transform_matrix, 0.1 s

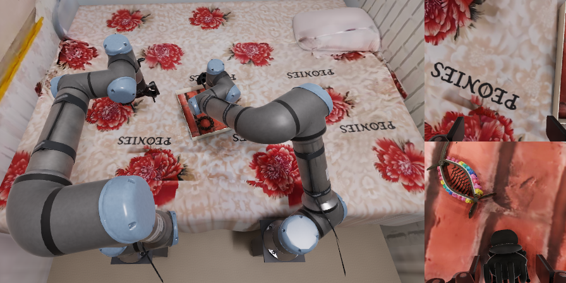R 684 -19 27, 11 7 -99, 54 -84 0, 63. L 504 261 268, 9 3 -100, 37 -93 0, 87. Camera -85 -23 999, 49 0 -87, -1 -100 -1
right matrix: 0.831 0.544 0.112 0.684 0.540 -0.839 0.071 -0.019 0.133 0.001 -0.991 0.027; gripper: 0.063
left matrix: 0.924 0.370 0.092 0.504 0.369 -0.929 0.034 0.261 0.098 0.003 -0.995 0.268; gripper: 0.087

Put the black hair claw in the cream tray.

right matrix: 0.831 0.544 0.115 0.685 0.539 -0.839 0.073 -0.020 0.136 0.001 -0.991 0.041
left gripper: 0.088
